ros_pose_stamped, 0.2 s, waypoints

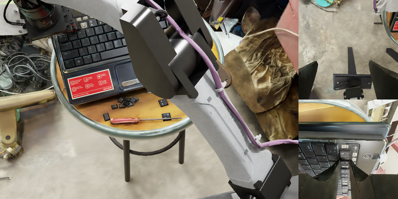R 429 45 104, 39 -2 -92, 92 6 38, 15. L 277 280 317, 47 2 -88, 3 -100 0, 87. Camera -120 4 713, 48 -12 -87, -23 -97 0
right_pose: {position: {x: 0.4288, y: 0.0449, z: 0.1036}, orientation: {x: 0.673, y: 0.713, z: 0.127, w: 0.151}}
right_gripper: {position: 0.0154}
left_pose: {position: {x: 0.2767, y: 0.2800, z: 0.3172}, orientation: {x: -0.969, y: -0.015, z: -0.245, w: 0.005}}
left_gripper: {position: 0.0870}

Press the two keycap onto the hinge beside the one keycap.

right_pose: {position: {x: 0.4277, y: 0.0394, z: 0.0772}, orientation: {x: 0.677, y: 0.715, z: 0.101, w: 0.141}}
right_gripper: {position: 0.0078}
left_pose: {position: {x: 0.2767, y: 0.2799, z: 0.3174}, orientation: {x: -0.969, y: -0.015, z: -0.245, w: 0.005}}
